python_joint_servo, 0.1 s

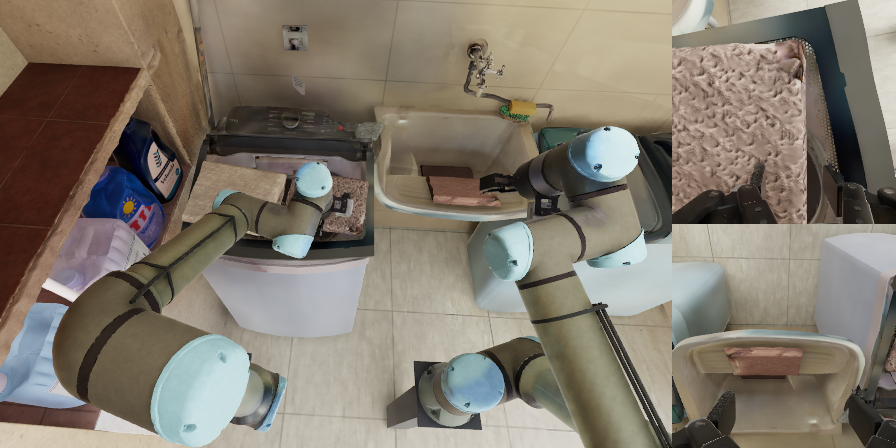R joints -71 -53 -113 -78 81 18, 367 -363 415, 46 1 -89, 1 100 1, 88. L joints -108 -86 -125 -43 94 261, 423 52 175, 29 -2 -96, -95 12 -30, 50. Camera -138 5 1059, 53 0 -85, 4 -100 2
right.servo_j([-1.239, -0.920, -1.976, -1.358, 1.419, 0.317])
right.gripper.move(0.088)
left.servo_j([-1.877, -1.494, -2.177, -0.747, 1.645, 4.552])
left.gripper.move(0.050)

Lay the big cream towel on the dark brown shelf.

left.servo_j([-1.878, -1.465, -2.154, -0.797, 1.645, 4.551])
